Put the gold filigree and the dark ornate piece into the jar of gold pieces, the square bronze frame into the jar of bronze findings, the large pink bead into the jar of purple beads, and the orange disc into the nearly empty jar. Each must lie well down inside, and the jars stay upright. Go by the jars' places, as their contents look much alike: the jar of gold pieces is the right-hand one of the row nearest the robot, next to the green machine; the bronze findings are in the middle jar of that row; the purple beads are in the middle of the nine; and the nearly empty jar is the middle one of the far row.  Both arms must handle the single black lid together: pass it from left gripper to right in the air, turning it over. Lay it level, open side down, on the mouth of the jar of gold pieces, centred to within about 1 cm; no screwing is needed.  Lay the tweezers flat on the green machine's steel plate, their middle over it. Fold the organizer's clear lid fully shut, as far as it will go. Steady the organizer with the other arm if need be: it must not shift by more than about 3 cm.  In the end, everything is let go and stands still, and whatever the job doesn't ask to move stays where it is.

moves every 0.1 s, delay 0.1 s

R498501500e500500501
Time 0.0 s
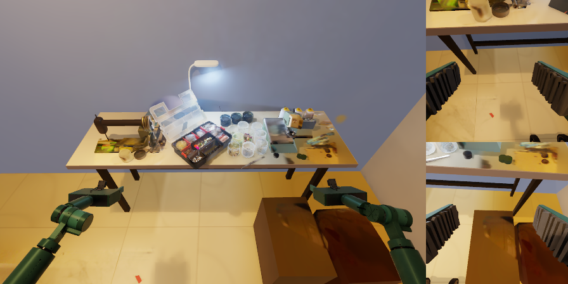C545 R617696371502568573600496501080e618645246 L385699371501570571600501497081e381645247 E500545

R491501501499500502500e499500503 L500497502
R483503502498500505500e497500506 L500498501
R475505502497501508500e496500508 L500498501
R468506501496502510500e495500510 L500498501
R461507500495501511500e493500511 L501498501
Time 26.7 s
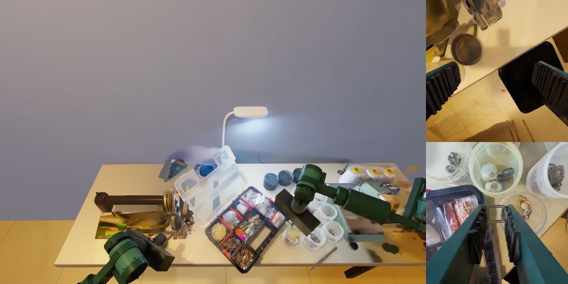C545 R582701338518597517559503419019e632619301 L455698310513597521585500448081e408641238 E500545

R550486480499492498500e551482488
R540487481499493498500e541482489
R530489485499495498500e529485492
R517494491499497499500e517491495
R506498497e506497498
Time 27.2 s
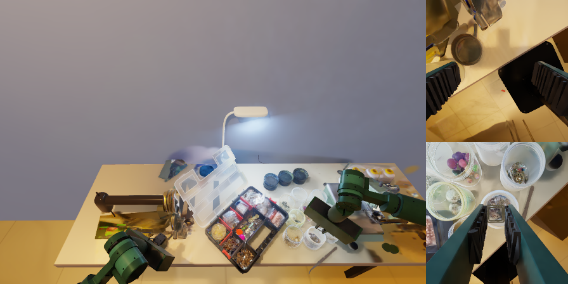C545 R604694329519597518569500427019e655611295 L455698310513597521585500448081e408641238 E500545

hold
hold
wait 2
R500503500
R500506500
R500506500
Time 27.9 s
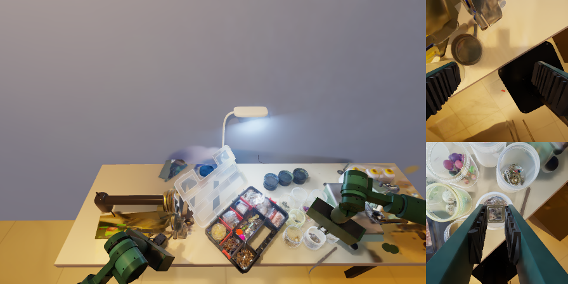C545 R605695328519597518569500428019e656611295 L455698310513597521585500448081e408641238 E500545

R499505500
R499504500
R500504501
R500504501
R500504500
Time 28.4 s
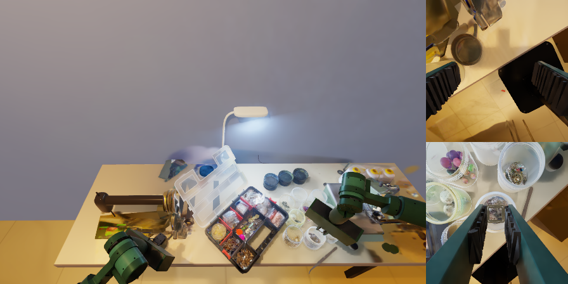C545 R605697329519597518569500428019e655612294 L455698310513597521585500448081e408641238 E500545

R500504500
R500503500
R500503500
R500504500
R499504500
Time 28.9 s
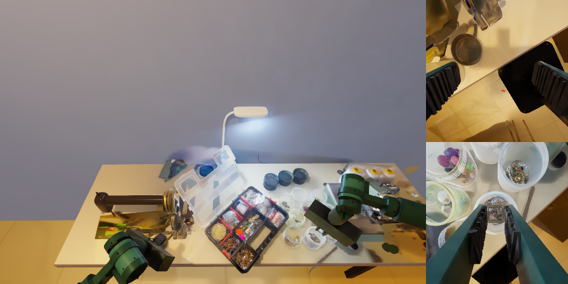C545 R605699329519597518569500427019e655612294 L455698310513597521585500448081e408641238 E500545

R499503500
R500503500
R500504500
R500502500
hold
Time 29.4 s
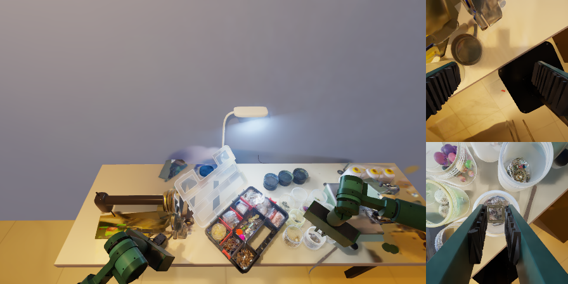C545 R604701329519597518569500427019e654613293 L455698310513597521585500448081e408641238 E500545

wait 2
R500506501
R500512501
R500513500
R500513500
R500513500
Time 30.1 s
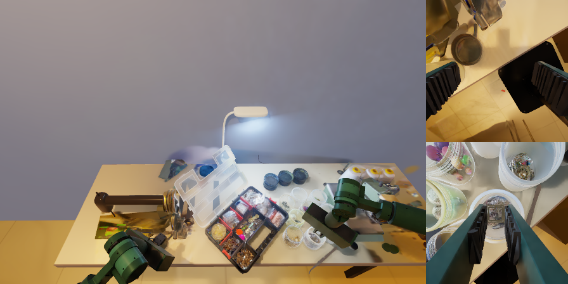C545 R605705329519597518569500428019e653615292 L455698310513597521585500448081e408641238 E500545

R500513499
R500513499
R500513500
R500513500
R499513499
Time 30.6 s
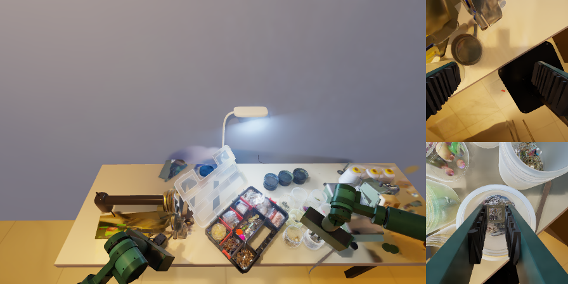C545 R605712329519597518569500428019e652617291 L455698310513597521585500448081e408641238 E500545

R499510499
R499508499
R499504500
hold
R500500500500500500514
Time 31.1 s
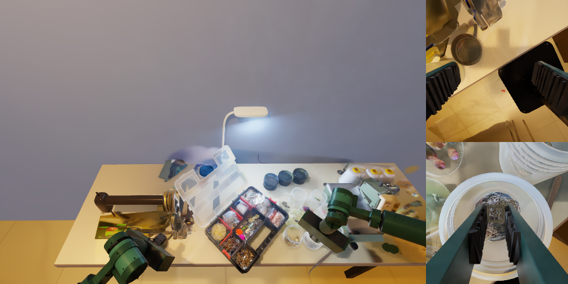C545 R604716329519597518569500428019e650619290 L455698310513597521585500448081e408641238 E500545

R500500500500500500508
hold
hold
hold
hold
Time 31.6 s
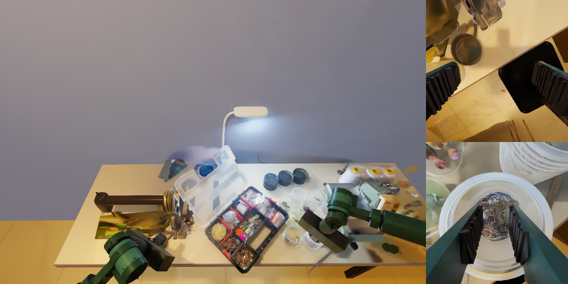C545 R604716329519597518569500428027e650619290 L455698310513597521585500448081e408641238 E500545

R501495501
R502489502
R502487501
R501487500
R501487500
R500487500
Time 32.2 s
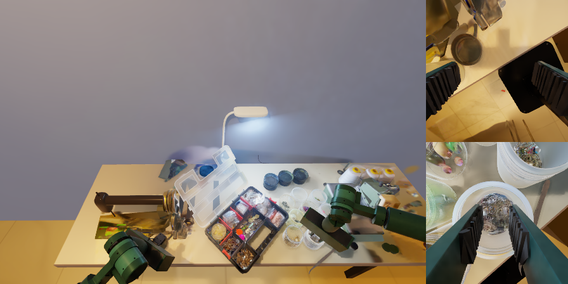C545 R605711328519597517569500428027e652617291 L455698310513597521585500448081e408641238 E500545

R500487501
R500487501
R500487500
R500487500
R499487499500500500511
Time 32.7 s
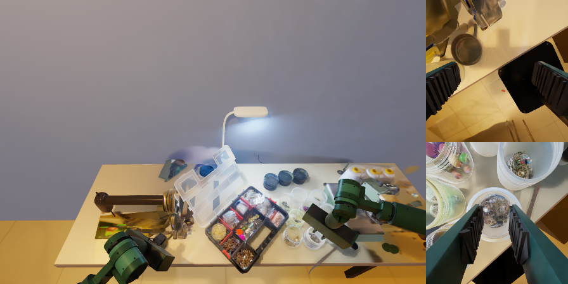C545 R605704328519597517569499428027e654614292 L455698310513597521585500448081e408641238 E500545

R499487499501500500511
R499493499
hold
hold
hold
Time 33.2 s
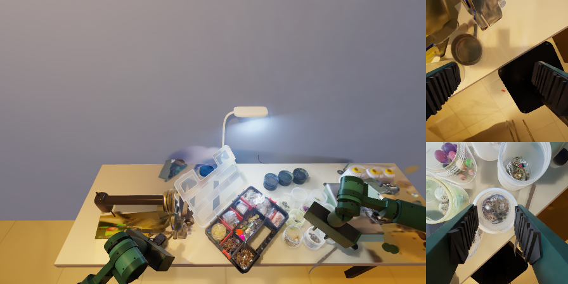C545 R604700328519597518569500428038e653614293 L455698310513597521585500448081e408641238 E500545

R496501504e496503501
R484503514502500500500e484510503
R468504525503500501500e469518505
R453504531504501502500e454524506
R443503531504501501500e442525505
R437502526e433523504
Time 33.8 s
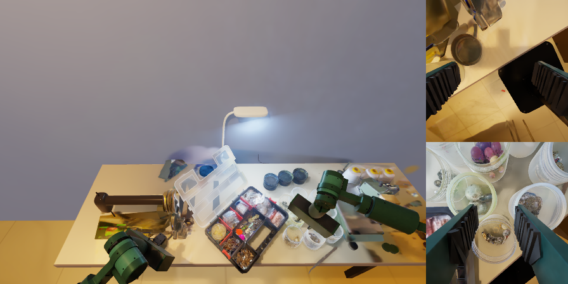C545 R590702339519596523569504427038e639621295 L455698310513597521585500448081e408641238 E500545

R434500519e429517502
R434497510498500501500e429511499
R438495501496499500500e433505497
R447495495496499500500e443501495
R459495493497498500500e457498495
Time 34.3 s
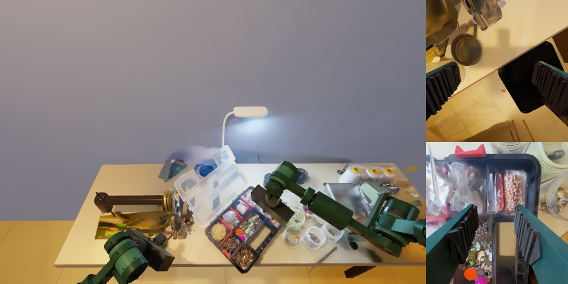C545 R557701346519596520569502428038e604628296 L455698310513597521585500448081e408641238 E500545

R475496494e475498497
R490498497e490499499
hold
hold
hold
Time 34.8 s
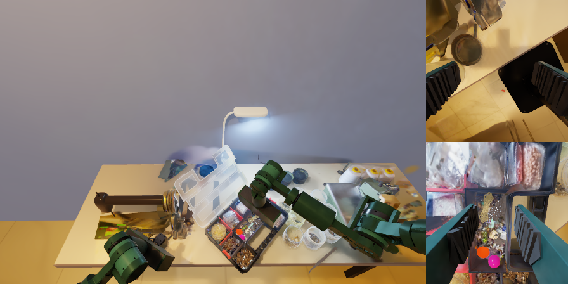C545 R548700344518597519570500429038e593627295 L455698310513597521585500448081e408641238 E500545

hold
R500503501499500500462
R500505501499500500462
R500504501500500500472
R500504501500500500483
R500504500500500500495
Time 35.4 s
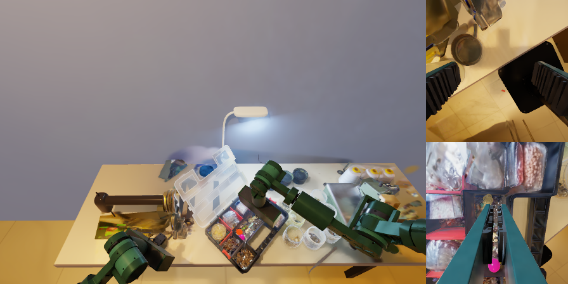C545 R548701345519597518570500429003e593627295 L455698310513597521585500448081e408641238 E500545

R500503500
R500503500
R500504500
R500504500
R500502500
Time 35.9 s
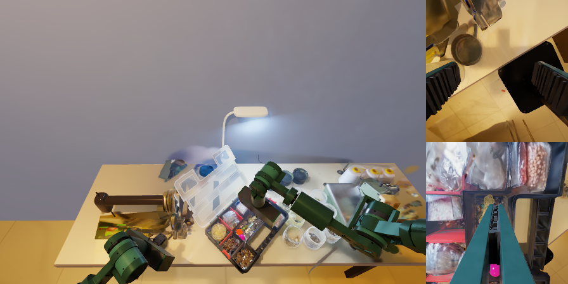C545 R548703346519597518570500429000e593627295 L455698310513597521585500448081e408641238 E500545

R500502500
R499504500
R499504500
R500503500
R500503500
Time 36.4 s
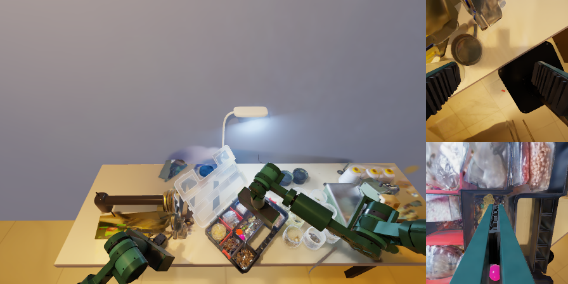C545 R548705346519597518570500429000e592627295 L455698310513597521585500448081e408641238 E500545

R500503500
hold
hold
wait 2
R500506499
R499511498
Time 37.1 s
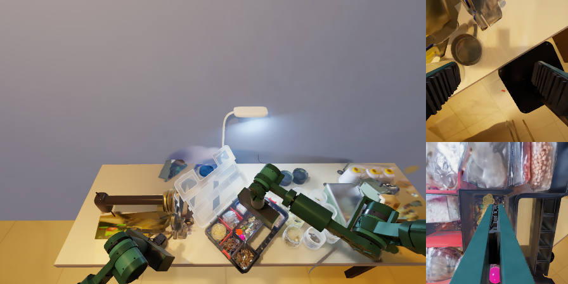C545 R548706346519597518570500429000e592627294 L455698310513597521585500448081e408641238 E500545

R499513499
R499514500
R500510500
R500506499
R497503498
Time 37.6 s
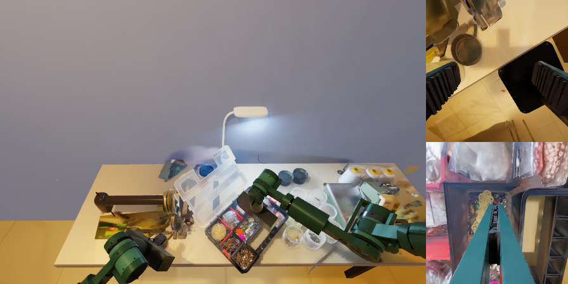C545 R548712345519597518570500429000e591628293 L455698310513597521585500448081e408641238 E500545

R494501496
R492501495
R490500494
R489500493
R490500493
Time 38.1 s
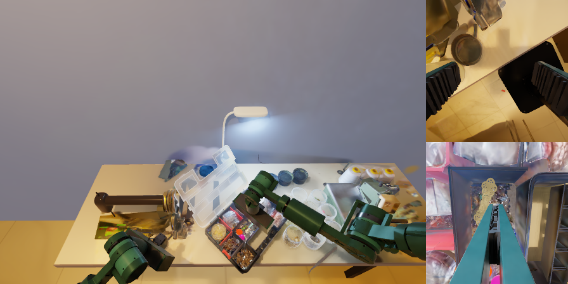C545 R544712344519596519570500429000e588627292 L455698310513597521585500448081e408641238 E500545

R490500493
R490500493
R490500494
R490500494
R494500496
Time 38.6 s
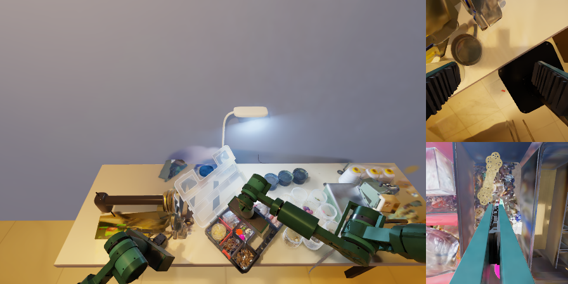C545 R539712340519596519570500429000e584627291 L455698310513597521585500448081e408641238 E500545

hold
R500494500
R500489500
R500488500
R500488500
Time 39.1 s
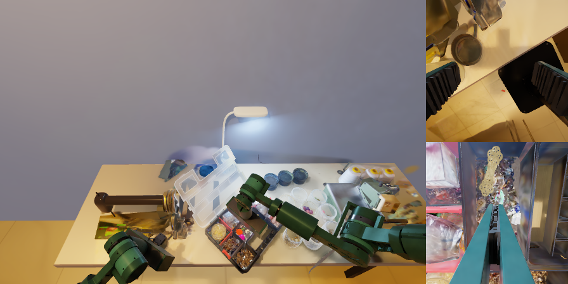C545 R538709339518597518570500429000e583627291 L455698310513597521585500448081e408641238 E500545

R501488500500500500540
R501488500500500500540
R501488500500500500537
R501488500500500500526
R500495500500500500515
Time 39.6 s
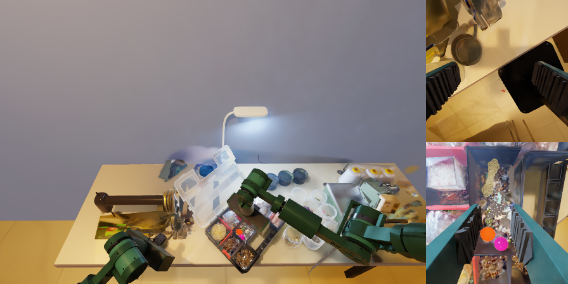C545 R538703339518597518570500429036e584627292 L455698310513597521585500448081e408641238 E500545

R500502500
R500504500
R500504500
R500503500
R500503500e502498504
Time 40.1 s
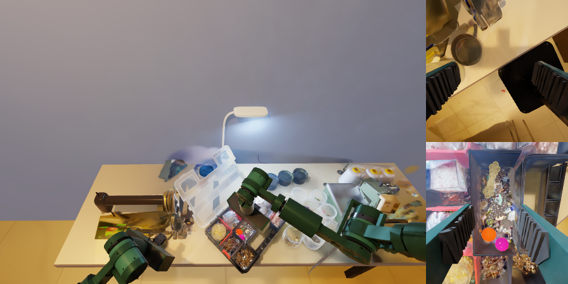C545 R538703339518597518570500429046e585627292 L455698310513597521585500448081e408641238 E500545

R500503500e502498504
R501503500
R500503500
R500504500
R500504500
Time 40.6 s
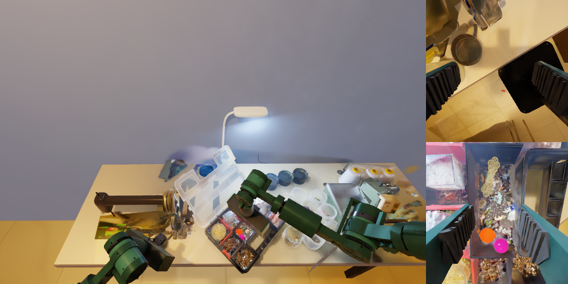C545 R538705339518597518571500429046e585626293 L455698310513597521585500448081e408641238 E500545

R500503500
hold
hold
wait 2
R501502501500500500495
R501502502500500500495
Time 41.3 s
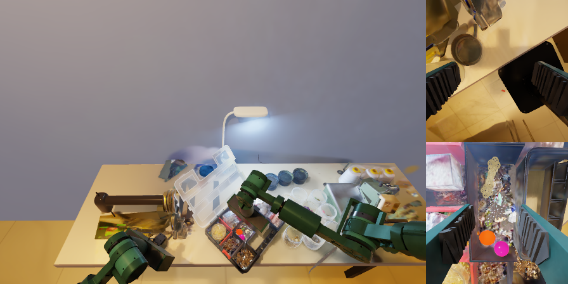C545 R538706339518597518571500429044e585626293 L455698310513597521585500448081e408641238 E500545

R500506501500500500494
R500510500500499500494
R500511500
R500511500
R500510500
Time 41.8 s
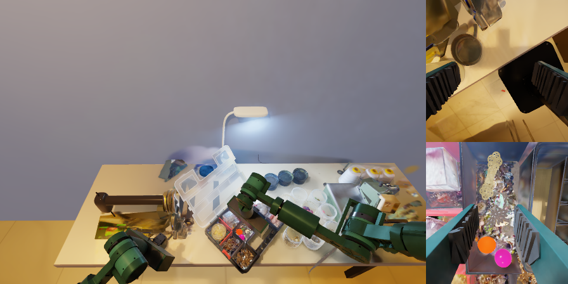C545 R538710340518597519571500429037e584626292 L455698310513597521585500448081e408641238 E500545

R500510500
R500506500
hold
R500500500500500500495
R500500500500500500495
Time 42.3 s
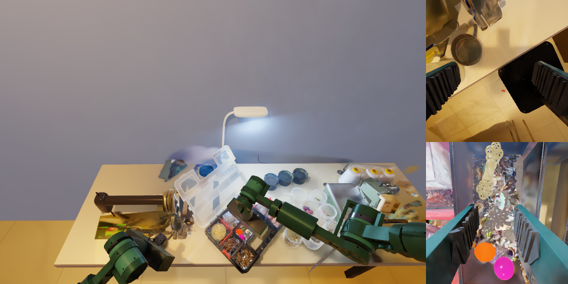C545 R538713340518597518571500429035e584626292 L455698310513597521585500448081e408641238 E500545

R500500500500500500494
R500500500500500500494
R500500500500500500494
R500500500500500500495
R500500500500500500495
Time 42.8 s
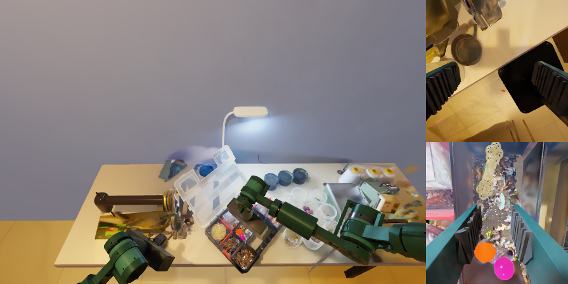C545 R538713340518597518571500429031e584626292 L455698310513597521585500448081e408641238 E500545

R500497500500500500507
R500493500
R500489500
R500487500
R500487500499500501500
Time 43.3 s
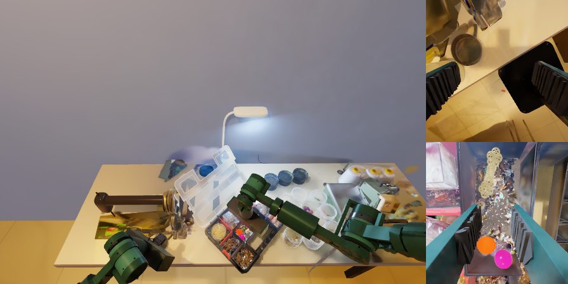C545 R538710339518597518571500429031e584626292 L455698310513597521585500448081e408641238 E500545

R500487500
R500487500498500502500
R500487500496500504500
R501487500496501504500
R500487500497501503500
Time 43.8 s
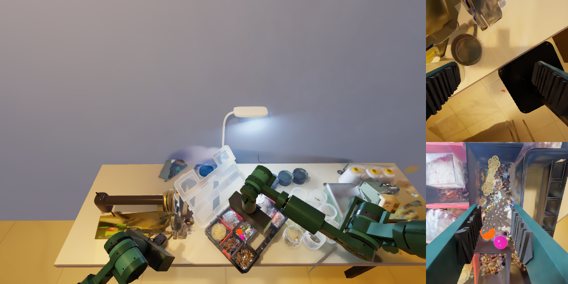C545 R538703339514598514571500429031e587626294 L455698310513597521585500448081e408641238 E500545

R499487500497500503500
R500487500496500504500
R501487500496500504500
R501487500496500503500
R500493500
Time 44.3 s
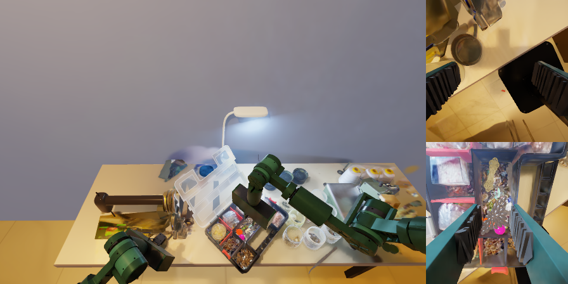C545 R538696338507600507571500429031e591626296 L455698310513597521585500448081e408641238 E500545

hold
hold
hold
R504502499e504502498
R517507496496501502500e514508494
R535514494492503504500e527514488
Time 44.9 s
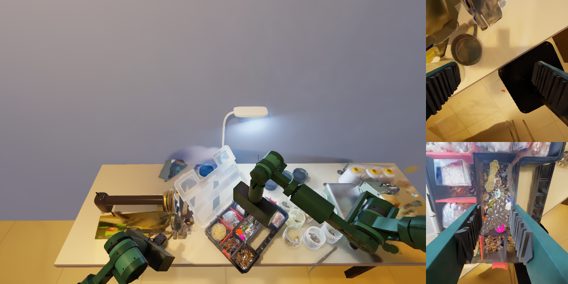C545 R539695339506600505571499429031e593626296 L455698310513597521585500448081e408641238 E500545

R553517492492504505500e539518482
R569517492493505505500e549519476
R582514493494505504500e555516473
R591509493497503503500e558512470
R596501495e559506468
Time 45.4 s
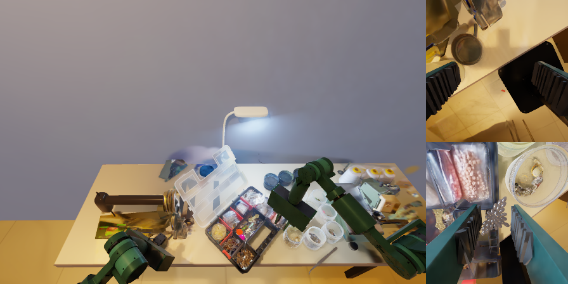C545 R574702335496600493566497425031e616634285 L455698310513597521585500448081e408641238 E500545

R595493496502500499500e557500470
R587487496505498498500e552496471
R573484496505496497500e544493476
R554485496504496496500e532493484
R532490498502498497500e518495491
